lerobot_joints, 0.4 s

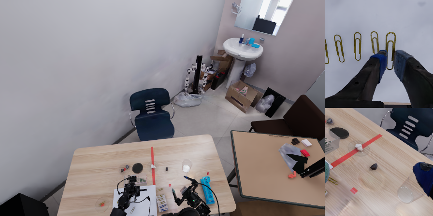R joints -42 31 12 112 2 23 17, 238 -155 226, 82 51 -24, 56 -77 29, 94. L joints -10 -18 26 86 -23 24 78, 252 130 55, 12 -2 -99, 2 -100 2, 8. Camera -83 -59 1281, 67 -4 -74, -9 -100 -3
{"right_j1.pos": -42.4, "right_j2.pos": 31.2, "right_j3.pos": 12.3, "right_j4.pos": 111.8, "right_j5.pos": 2.5, "right_j6.pos": 23.1, "right_j7.pos": 16.5, "right_grip.pos": 100, "left_j1.pos": -9.6, "left_j2.pos": -18.0, "left_j3.pos": 25.8, "left_j4.pos": 85.7, "left_j5.pos": -23.0, "left_j6.pos": 23.8, "left_j7.pos": 77.9, "left_grip.pos": 8}

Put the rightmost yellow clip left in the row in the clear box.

{"right_j1.pos": -42.4, "right_j2.pos": 31.2, "right_j3.pos": 12.3, "right_j4.pos": 111.8, "right_j5.pos": 2.5, "right_j6.pos": 23.1, "right_j7.pos": 16.5, "right_grip.pos": 100, "left_j1.pos": -12.0, "left_j2.pos": -18.9, "left_j3.pos": 25.7, "left_j4.pos": 87.0, "left_j5.pos": -23.2, "left_j6.pos": 23.1, "left_j7.pos": 79.8, "left_grip.pos": 3}
